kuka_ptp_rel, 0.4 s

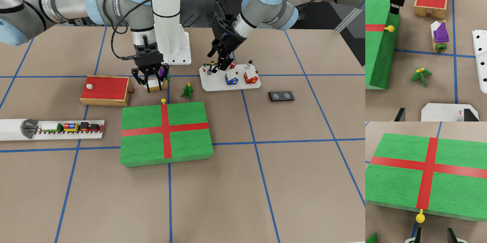R joints 20 -54 111 -94 81 64, 406 -59 164, 40 8 -91, 20 -98 0, 43. L joints -25 -96 -124 -119 -111 5, 288 187 172, 3 -42 -91, -100 -8 0, 88. Camera 804 7 707, -41 7 -91, 6 100 5

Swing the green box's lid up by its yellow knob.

R: PTP_REL {A1 -0.87, A2 1.12, A3 -0.61, A4 -1.16, A5 -1.52, A6 2.46}
R: GRIP(43.6)
L: GRIP(87.6)
